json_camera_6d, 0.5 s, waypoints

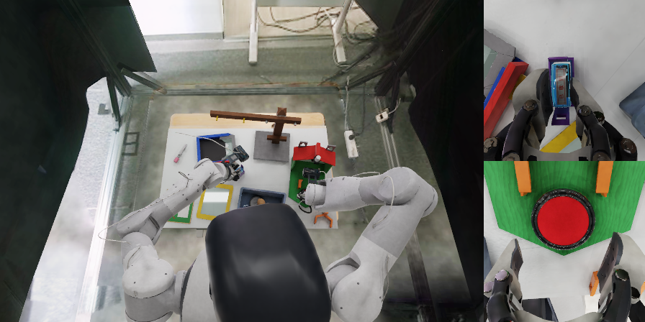R 289 162 1230, 4 14 99, 99 14 -6, 82. L -19 46 1272, 45 -1 89, 62 73 -30, 19. Camera 1239, -1 -39 -92
{"right": {"position": [0.289, 0.162, 1.230], "rotation": [0.144, -0.980, 0.136, 0.989, 0.137, -0.062], "gripper": 0.082}, "left": {"position": [-0.019, 0.046, 1.272], "rotation": [0.647, -0.687, -0.330, 0.617, 0.727, -0.303], "gripper": 0.019}}

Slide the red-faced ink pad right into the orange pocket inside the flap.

{"right": {"position": [0.280, 0.199, 1.224], "rotation": [0.143, -0.952, 0.269, 0.989, 0.132, -0.060], "gripper": 0.009}, "left": {"position": [-0.024, 0.037, 1.245], "rotation": [0.654, -0.679, -0.334, 0.605, 0.734, -0.308], "gripper": 0.041}}
